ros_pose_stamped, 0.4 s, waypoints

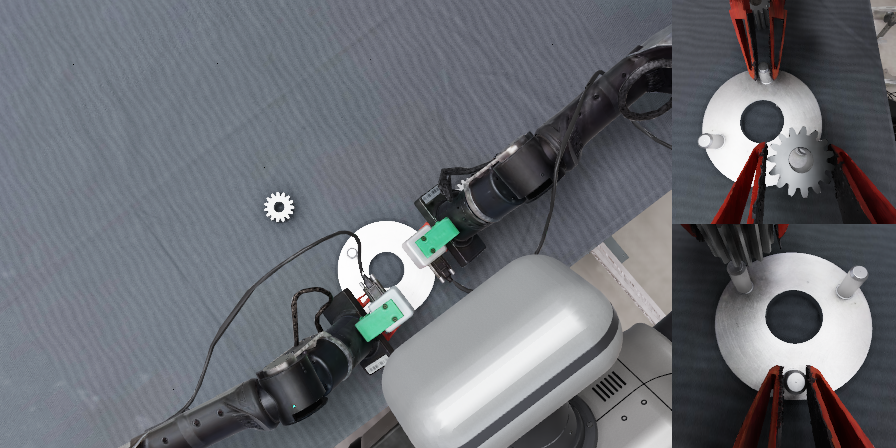R 230 -61 26, 2 65 -76, 100 -1 2, 14. L 196 35 65, -1 -63 -78, -100 1 0, 42. Camera 265 63 1344, 5 -4 -100, -62 -79 0
right_pose: {position: {x: 0.2302, y: -0.0614, z: 0.0258}, orientation: {x: -0.665, y: -0.661, z: -0.254, w: 0.237}}
right_gripper: {position: 0.0141}
left_pose: {position: {x: 0.1962, y: 0.0350, z: 0.0646}, orientation: {x: 0.661, y: -0.672, z: 0.235, w: 0.236}}
left_gripper: {position: 0.0421}

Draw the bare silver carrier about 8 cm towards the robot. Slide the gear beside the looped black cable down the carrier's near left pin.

right_pose: {position: {x: 0.2303, y: -0.0621, z: 0.0249}, orientation: {x: -0.666, y: -0.661, z: -0.252, w: 0.236}}
right_gripper: {position: 0.0000}
left_pose: {position: {x: 0.1890, y: 0.0264, z: 0.0631}, orientation: {x: 0.655, y: -0.674, z: 0.240, w: 0.245}}
left_gripper: {position: 0.0280}
